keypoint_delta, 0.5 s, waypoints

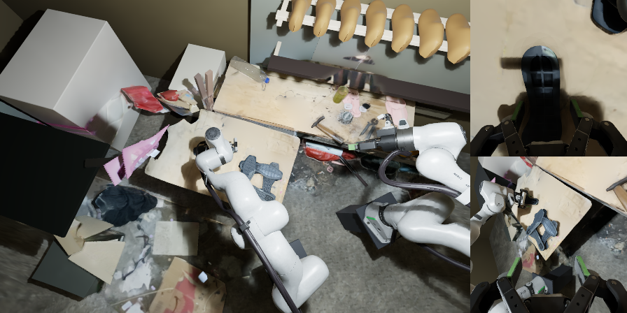R 508 957 264, -69 72 7, 70 64 32, 86. L -93 1333 326, 2 100 -1, 10 -1 -99, 74. Camera 1349, 0 98 22, 100 0 0

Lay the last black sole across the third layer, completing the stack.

R500500500503503501497497499 L498502503492500539500499460
